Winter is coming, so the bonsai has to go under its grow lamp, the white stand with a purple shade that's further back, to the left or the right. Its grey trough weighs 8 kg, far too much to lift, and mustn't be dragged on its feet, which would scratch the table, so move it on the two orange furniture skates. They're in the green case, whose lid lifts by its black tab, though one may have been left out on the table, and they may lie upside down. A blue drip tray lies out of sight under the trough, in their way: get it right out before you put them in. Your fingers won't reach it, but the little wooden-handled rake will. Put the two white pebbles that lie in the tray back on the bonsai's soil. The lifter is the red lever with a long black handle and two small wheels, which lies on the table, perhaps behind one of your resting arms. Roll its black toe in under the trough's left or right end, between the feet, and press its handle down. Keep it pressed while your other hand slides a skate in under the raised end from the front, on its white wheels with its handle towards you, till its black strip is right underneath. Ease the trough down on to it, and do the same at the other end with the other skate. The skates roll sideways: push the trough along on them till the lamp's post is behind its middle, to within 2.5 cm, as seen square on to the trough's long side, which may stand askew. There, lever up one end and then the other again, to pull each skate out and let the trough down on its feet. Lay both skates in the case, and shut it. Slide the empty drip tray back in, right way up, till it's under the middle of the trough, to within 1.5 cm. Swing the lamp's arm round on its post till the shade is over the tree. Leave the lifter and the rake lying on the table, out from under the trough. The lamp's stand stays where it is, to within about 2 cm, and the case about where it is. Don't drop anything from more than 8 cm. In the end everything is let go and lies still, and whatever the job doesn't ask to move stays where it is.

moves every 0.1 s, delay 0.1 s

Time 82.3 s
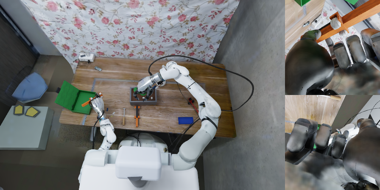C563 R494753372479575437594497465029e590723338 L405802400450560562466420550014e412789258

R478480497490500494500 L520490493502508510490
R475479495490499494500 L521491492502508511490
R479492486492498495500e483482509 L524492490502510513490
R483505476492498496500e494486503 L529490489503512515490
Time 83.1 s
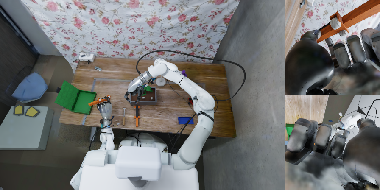C563 R482747365487564424593482469029e581713344 L424795392452536579510412546014e402783251

Re500489500 L530492487503513516490
Re500487500 L530492487504513516490
R503500502 L531491487504513516490
L531492487504513516490
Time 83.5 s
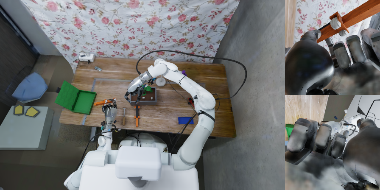C563 R482748365487564424593482469029e582711343 L436792386460522589537415537014e396778249

L530492487504513516490
L529491488505513516490
Re499488500 L529491488505513516490
Re498487500 L530491489505513516490
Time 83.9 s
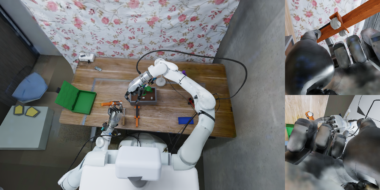C563 R482747365487564424593482469029e582710343 L448789380473508596560423523014e389773250

L530490489505513515490
L530490489505513515490
L530490489506513515490
L531490489506514515490
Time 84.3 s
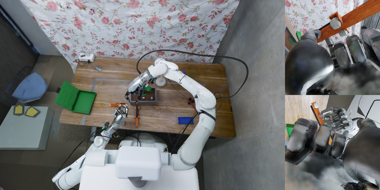C563 R483747366487564424593482468029e582708343 L459786375491497600578437505014e382768253

L531490490506513516490
Re498490500 L531487491507513516490
Re498490500 L530486493506512514490
L527487495505511512490
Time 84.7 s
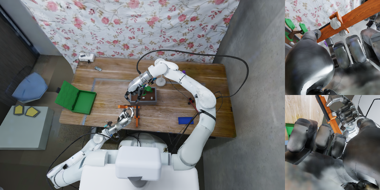C563 R482747366487564424593482469029e581706343 L471784371510489599588455486014e377762259

L522488495505509510490
L518490497504507508490
L515491498503505506490
L512491499503504505490
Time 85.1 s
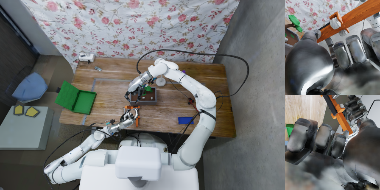C563 R482747366487564424593482468029e581705343 L479782369522487597591468475014e374759264

Re498492500 L510492499503504504490
Re497492500 L509493499503503504490
L509494499502503504490
L508494499502503503490
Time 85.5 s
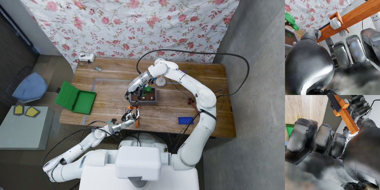C563 R482747366487564424593482469029e581703343 L483780368527486595592474470014e372757266

L508493500502503503490
L506495500502502502490
L504495500
L502497500
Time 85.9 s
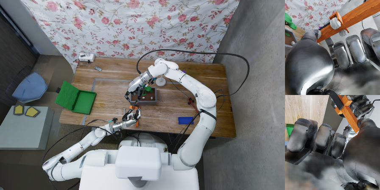C563 R482747366487564424593482468029e581703343 L485779368530486594592477468014e372756268

L501497500
L501497500
L501498499
L501498500
hold
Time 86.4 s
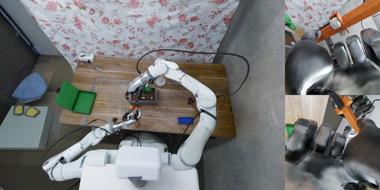C563 R482747366487564424593482468029e581703343 L485779368530485594592477467014e372756268

hold
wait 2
R497504494499499499500
R494507490499498498500
R494508488499498498500
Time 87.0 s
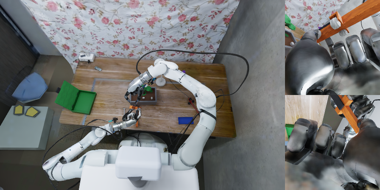C563 R482748365488564424593481469029e581703343 L485779368530485594592477467014e372756268

R495507491499499498500
R498505495
R499505495
R500505495
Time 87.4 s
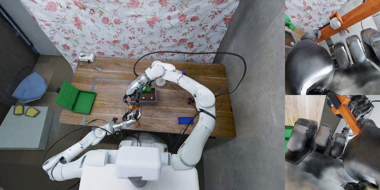C563 R480750361490563423593479471029e580703344 L485779368530485594592477467014e372756268

R500505494
R500505494
R501505495
R501503498500500499470
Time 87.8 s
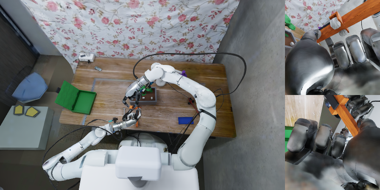C563 R479752359490563423593479471029e581703343 L485779368530485594592477467014e372756268

R501501500500500500470
R501501500500500500489
R501501500500500500489
R501501500500500500489
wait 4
L500499500500500500521
L500499500500500500521
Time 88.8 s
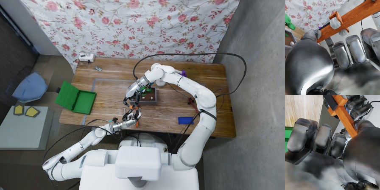C563 R479752359490563423593479471015e581703343 L485779368530485594592477467014e372756268

L500499500500500500514
hold
hold
hold
